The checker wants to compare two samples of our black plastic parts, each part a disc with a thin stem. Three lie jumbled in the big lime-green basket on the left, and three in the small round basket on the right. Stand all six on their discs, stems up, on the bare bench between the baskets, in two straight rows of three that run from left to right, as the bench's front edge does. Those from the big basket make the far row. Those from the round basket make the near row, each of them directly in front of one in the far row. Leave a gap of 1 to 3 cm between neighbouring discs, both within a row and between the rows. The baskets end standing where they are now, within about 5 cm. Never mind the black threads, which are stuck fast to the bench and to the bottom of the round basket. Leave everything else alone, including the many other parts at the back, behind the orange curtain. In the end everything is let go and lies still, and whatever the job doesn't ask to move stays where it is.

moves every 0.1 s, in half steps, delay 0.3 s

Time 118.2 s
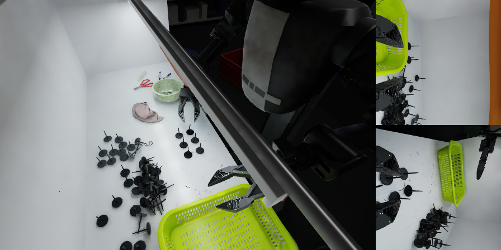C548 R503650396502535407400500497044e559587506 L515622300407527473472500596056e655599350

R500502516498502500500
R498498514
R498500512498502500500
R499500510
R499502510
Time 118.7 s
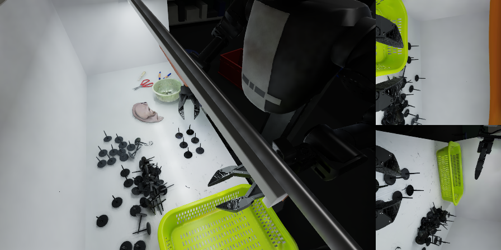C548 R502649400502534406400500498044e560586506 L515622300407527473472500596056e655599350

R499500510498502500500
R499500510
R499502510
R499500508
R499500508498502500500
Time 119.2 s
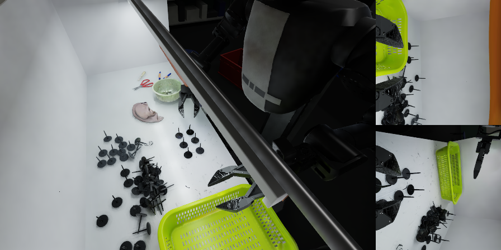C548 R502649402501532405400500499044e561586507 L515622300407527473472500596056e655599350

R499500510
R499500510
R499500508
R499500508
R499500510498502500500
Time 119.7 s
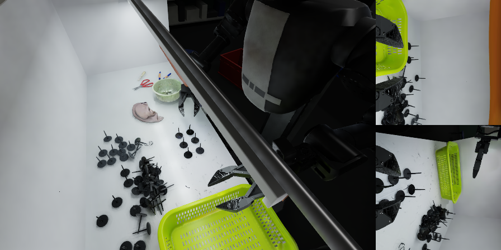C548 R502649404500532405400500500044e562585507 L515622300407527473472500596056e655599350

R499500508
hold
hold
hold
hold
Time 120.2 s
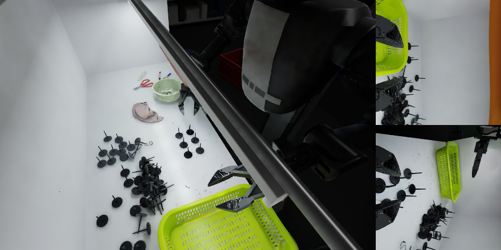C548 R502649405499531405400500501044e563585507 L515622300407527473472500596056e655599350

hold
hold
hold
hold
hold
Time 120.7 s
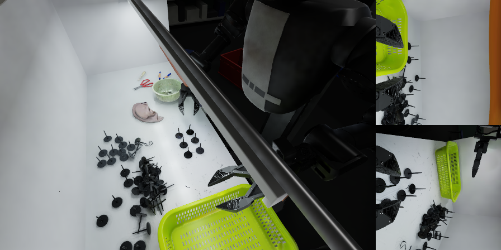C548 R502649406499531405400500501044e563585507 L515622300407527473472500596056e655599350

hold
hold
hold
hold
hold
